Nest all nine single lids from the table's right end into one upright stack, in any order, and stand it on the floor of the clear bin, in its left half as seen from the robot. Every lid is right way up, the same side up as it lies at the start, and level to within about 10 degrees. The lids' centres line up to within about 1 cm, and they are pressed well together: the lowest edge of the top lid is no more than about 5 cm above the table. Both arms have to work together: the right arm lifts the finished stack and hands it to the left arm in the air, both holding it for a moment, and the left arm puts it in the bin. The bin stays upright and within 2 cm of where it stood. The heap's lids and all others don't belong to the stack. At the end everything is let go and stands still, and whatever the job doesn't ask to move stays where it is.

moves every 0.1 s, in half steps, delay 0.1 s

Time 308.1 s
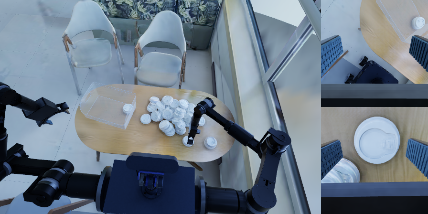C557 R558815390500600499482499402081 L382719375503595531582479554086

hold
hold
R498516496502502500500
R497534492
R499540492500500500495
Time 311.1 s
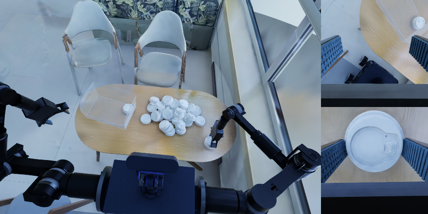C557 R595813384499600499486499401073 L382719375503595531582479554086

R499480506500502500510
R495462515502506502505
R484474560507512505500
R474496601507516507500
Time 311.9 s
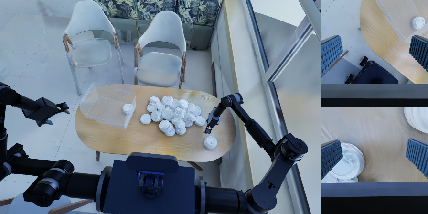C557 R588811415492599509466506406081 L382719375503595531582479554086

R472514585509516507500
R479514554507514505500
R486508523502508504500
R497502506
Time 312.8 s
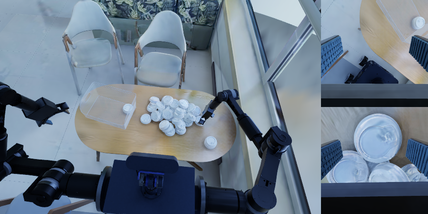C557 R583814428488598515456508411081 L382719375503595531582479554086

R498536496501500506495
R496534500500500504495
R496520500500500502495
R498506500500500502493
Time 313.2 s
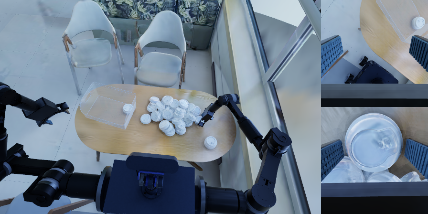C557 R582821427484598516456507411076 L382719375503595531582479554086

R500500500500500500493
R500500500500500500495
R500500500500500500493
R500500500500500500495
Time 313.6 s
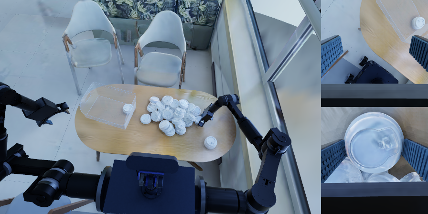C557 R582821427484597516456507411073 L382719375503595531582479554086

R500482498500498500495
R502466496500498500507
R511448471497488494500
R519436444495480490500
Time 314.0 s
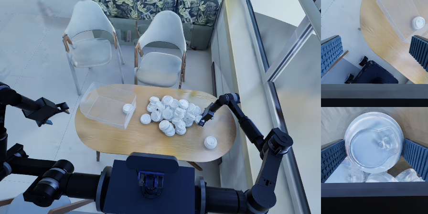C557 R583815424485598514459507409073 L382719375503595531582479554086

R526452419493474491500
R533474402493470489500
R536482394491470487500
R536484392491468487500
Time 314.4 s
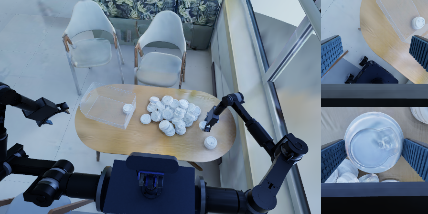C557 R589807402492600505484503401073 L382719375503595531582479554086

R536486394493470487500
R534488396493472489500
R523512431495480492500
R513536467497488494500
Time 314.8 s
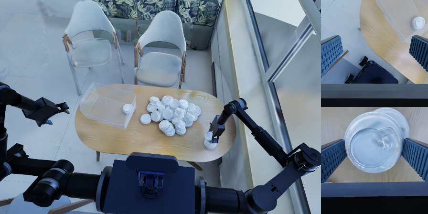C557 R594806385498600500501500400073 L382719375503595531582479554086

R505538485498494496500
R499530494
R500516500
R500506500
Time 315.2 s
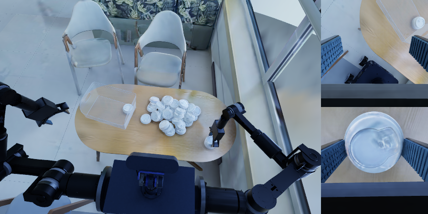C557 R595812383500600499503499400073 L382719375503595531582479554086

hold
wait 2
R500498500500500500514
R500498500500500500512
R508500501500488500510
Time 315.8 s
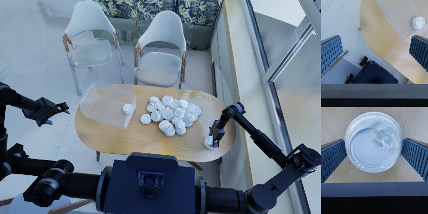C557 R595812383500600499503499400079 L382719375503595531582479554086

R516500502502474502505
R512514501502484502500
R504528500
R500540500
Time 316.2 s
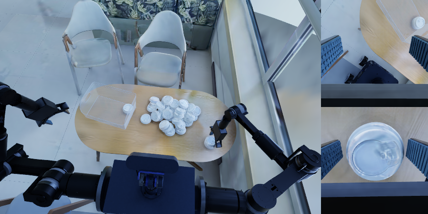C557 R597816384499600500515500401081 L382719375503595531582479554086

R500548500
R500544498
R500538498
R500526500
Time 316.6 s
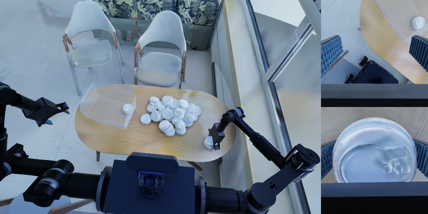C557 R597824384499600500514500401081 L382719375503595531582479554086

R500518498
R500508498498500500495
R500500500498500498495
R500498500500500498495
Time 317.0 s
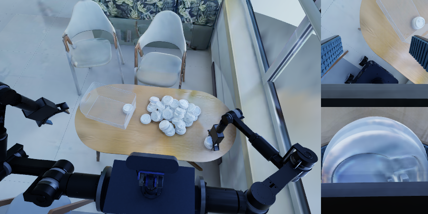C557 R597826384500600499514499401081 L382719375503595531582479554086

R500500500500500500505
hold
hold
R500490500 L512508501498492496500
R500482500 L522516502495484494500
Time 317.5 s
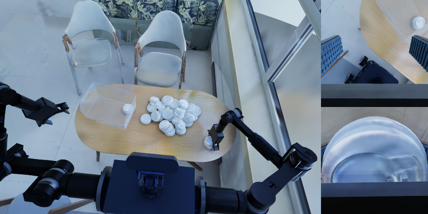C557 R597826384500600499514499401081 L382719375503595531580479557086

R498464498 L545532504493480495500
R500446500 L565544506493478493500
R490432503500498500500 L587558505493478491500
R480424502500496500500 L599570506493474491500
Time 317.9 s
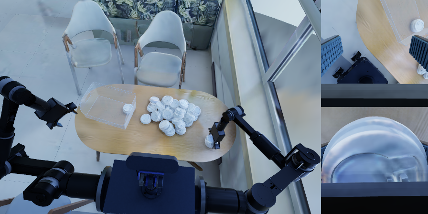C557 R597816384500600499514499401081 L395728376504596527567477571086

R460432502502494500500 L607574507491472489500
R444444504502494500500 L609574507489472489500
R430464503500492500500 L609576505489470489500
R424480501500492500500 L609576503491468489500
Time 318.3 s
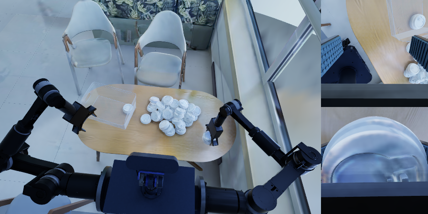C557 R583804384500600499520499402081 L421746378507597521542478588086

R420490500500490500500 L611576503491468489500
R418496500500490500500 L611574503489468487500
R415500498500490500500 L611574503489468487500
R418500500500490500500 L611576501489468487500
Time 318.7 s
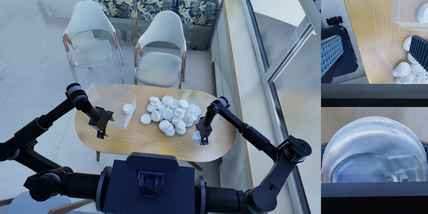C557 R568803384500600499526499403081 L442759378512598517519481596086

R418498500500490500500 L610576499489468487500
R417498498500490500500 L610574499491468487500
R417500498500490500500 L612574499491470489500
R418500500500492500500 L612574499491470489500
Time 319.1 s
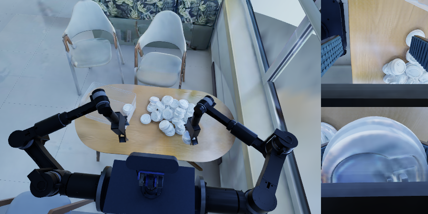C557 R549803384500600499533499405081 L468777379518598513489489599086

R420498500500492500500 L612574497491472489500
R417498498500492500500 L614574495491474489500
R417500498500492500500 L612572495491476491500
R417500498500492500500 L610570493493478493500
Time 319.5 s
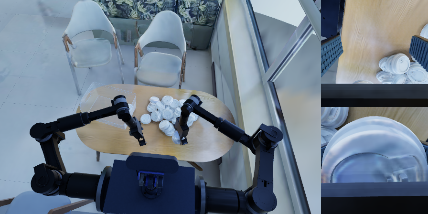C557 R535803384500600499537499407081 L488790379522597511470496595086

R421498498500492500500 L596562493495482492500
R423498498500494500500 L582552492495486492500
R444500500 L554534497498492496500
R462500498 L536522494
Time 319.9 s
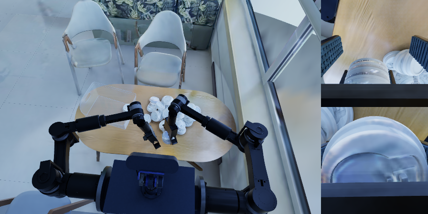C557 R520803384500600499540499409081 L505801378526596510459501591086

R484500500 L518510496
R496500498 L506504497
hold
hold
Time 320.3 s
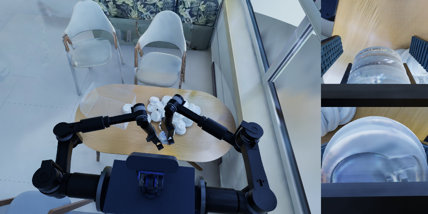C557 R518803384500600499541499409081 L507802378525596511459501591086

hold
L509504507
L519510514
L525512514
L525510512
L515504507
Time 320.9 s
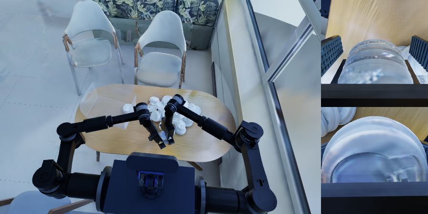C557 R518803384500600499541499409081 L511804381525596511459501591086

L506500499
hold
hold
hold
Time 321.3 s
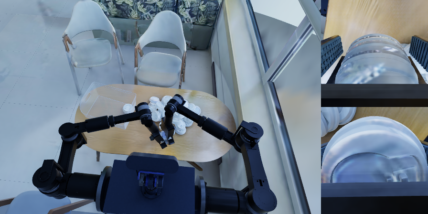C557 R518803384500600499541499409081 L512804381525596511459501591086

hold
L502502502498502500493
L502502502498500500493
L502498500500498500486
L500496500500500500486
L500498500500500500486
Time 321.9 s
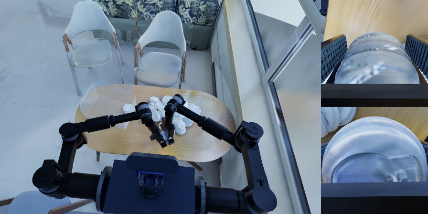C557 R518803384500600499541499409081 L512804381526596510459501591076

L500500500500500500486
L500500500500500500493
L500500500500500500493
R500500500500498500514 L500500500500500500493
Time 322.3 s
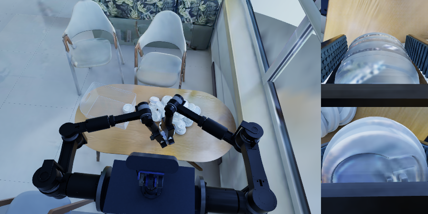C557 R518803384500600499541499409081 L512804381526596510459501591076

hold
hold
R500498502
R509500505
R517500506
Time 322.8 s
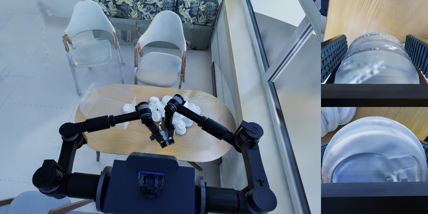C557 R518803384500600499541499409082 L512804381526596510459502591076

R536498517 L494496505
R553496523 L487492507
R574482533 L474486517
R590468541 L462480524
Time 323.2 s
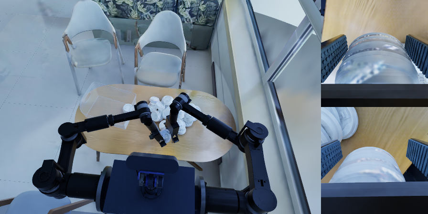C557 R529801389500600499541499409082 L510802383525596510459501591076

R593454543 L449472531500494500490
R584446540 L441468536500490500490
R561458530 L428460545500488500490
R540472520 L417456550500488500490
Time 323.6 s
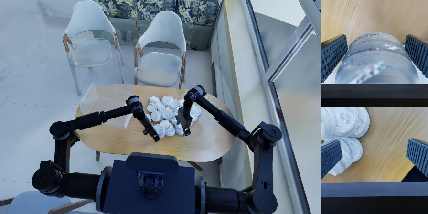C557 R546792397500600499541499409082 L497796391525596512454501589075

R519486508 L409454557500486500490
R504496502 L407452557500484500490
L405452558502482500490
L405454558500482500490
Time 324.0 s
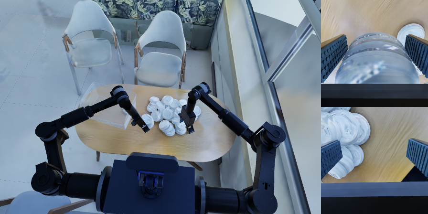C557 R548791397500600499541499409082 L478786402523596515444501583075

L405456558500482500490
L405458558500480500490
L403462558500480500490
L401462560500480500490
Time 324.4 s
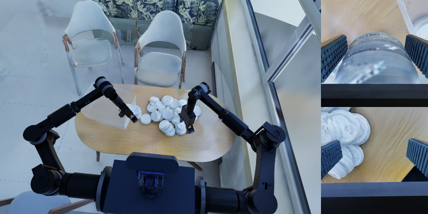C557 R548791397500600499541499409082 L459777414521596517434501575075

L401466560500478500490
L401468558500478500490
L401474558500480500490
L401480560500480500490
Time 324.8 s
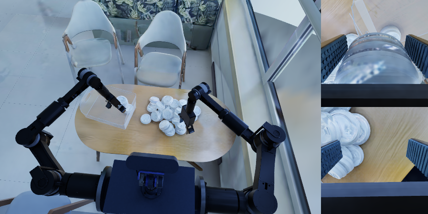C557 R548791397500600499541499409082 L438771427518596520423501564075

L399490560500480500490
L399498560500480500490
L401520558500480500490
L405538556500480500490
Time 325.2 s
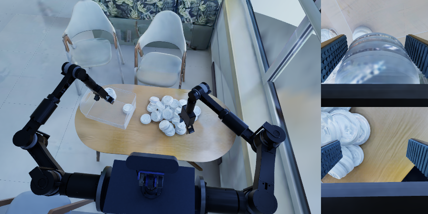C557 R548791397500600499541499409082 L415772441515596523414501551075

L420564546500482500490
L433584539500484500490
L452602527500484500490
L468610517500484500490
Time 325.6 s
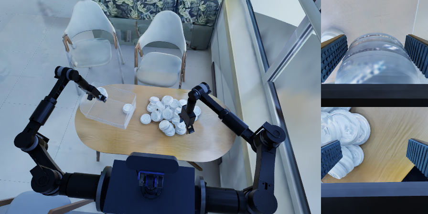C557 R548791397500600499541499409082 L403787448512596525409501541075

L483612508500488500490
L494608503500490500490
L498594500498492500490
L500580498498494500490
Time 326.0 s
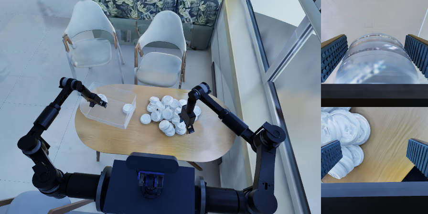C557 R548791397500600499541499409082 L401811449510596525406501533075

L500562498
R500500500500502500500 L500552498
L500536500
L502524500
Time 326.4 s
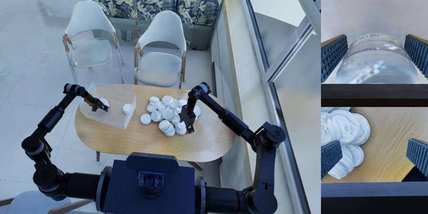C557 R548791397500600499541499409082 L401821449510596525405501532075

L500516500
L500514500
L500508500
hold
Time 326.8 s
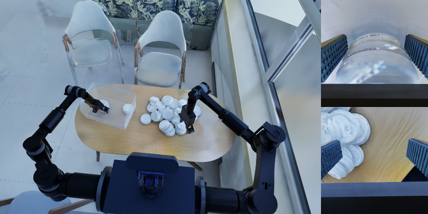C557 R548791397500600499541499409082 L401822449510596525405501532075

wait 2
L500504500
L500506500
L500504500500500500514
L500502500500500500510
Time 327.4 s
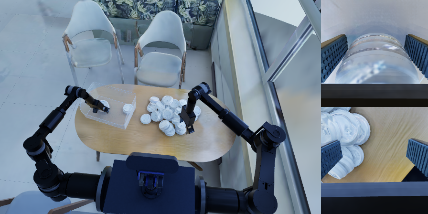C557 R548791397500600499541499409082 L401823449510596525405501532078

L502502500500500500509
L500500500
L497494490
L494490482
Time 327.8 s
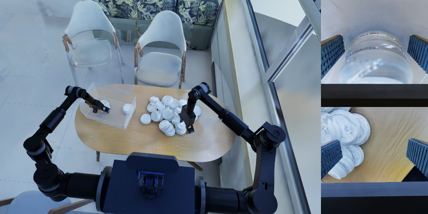C557 R548791397500600499541499409082 L401823449510596525405501532082

L487474467
L483458453
L479426454
L482402460
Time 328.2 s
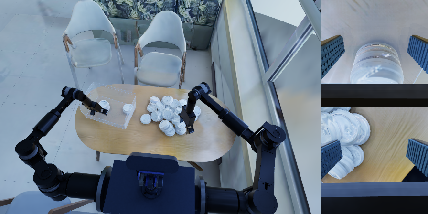C557 R548791397500600499541499409082 L398814440510596525405501532082

L485396465
L487400469
L490426477
L492452485
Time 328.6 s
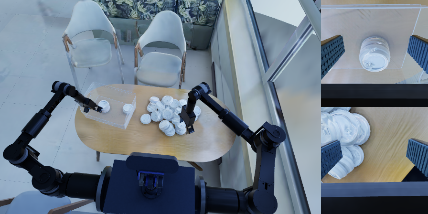C557 R548791397500600499541499409082 L395793434509596526405500532082

L497476492
L500492500
hold
hold
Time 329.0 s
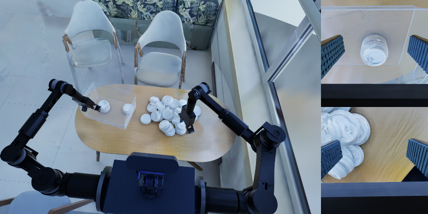C557 R548791397500600499541499409082 L395792433509596526405500532082

hold
hold
hold
hold
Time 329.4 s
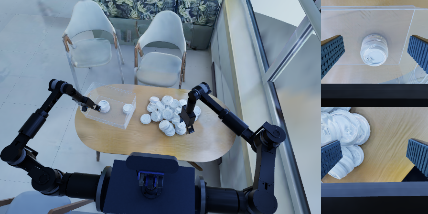C557 R548791397500600499541499409082 L395792433509596526405500532082

hold
hold
hold
hold
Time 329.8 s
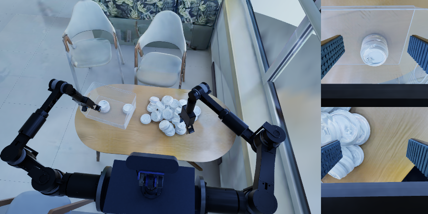C557 R548791397500600499541499409082 L395792433509596526405500532082

hold
hold
